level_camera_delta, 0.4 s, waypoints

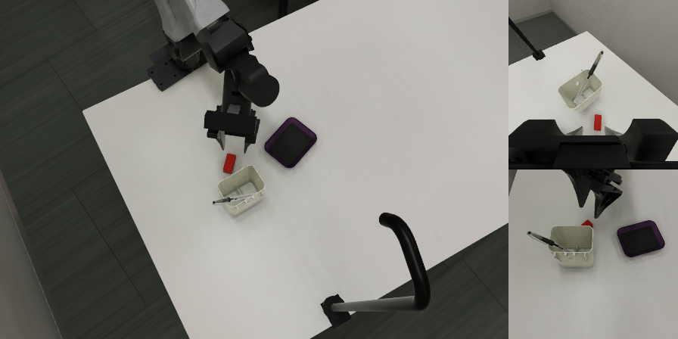R -32 947 337, -10 71 -69, -99 0 14, 43. Camera 1041, 1 96 29, 100 -1 0

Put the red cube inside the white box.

R491535501501511501498
